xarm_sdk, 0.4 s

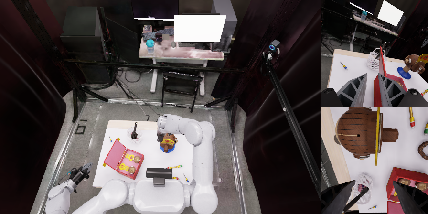R 421 20 305, 5 19 -98, -99 13 -2, 58. L 207 475 291, 84 -44 -32, -30 -87 40, 17. Camera -105 -16 1518, 54 3 -84, 4 -100 -1
right.set_servo_cartesian([420.5, 20.3, 304.5, -178.7, 11.1, -97.1])
right.set_gripper_position(630)
left.set_servo_cartesian([207.4, 475.0, 290.7, 128.4, -59.5, 28.2])
left.set_gripper_position(184)

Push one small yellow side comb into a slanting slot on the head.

right.set_servo_cartesian([420.6, 46.3, 293.0, -178.3, 11.9, -96.3])
right.set_gripper_position(633)
left.set_servo_cartesian([207.4, 475.2, 290.9, 128.4, -59.4, 28.2])
left.set_gripper_position(187)
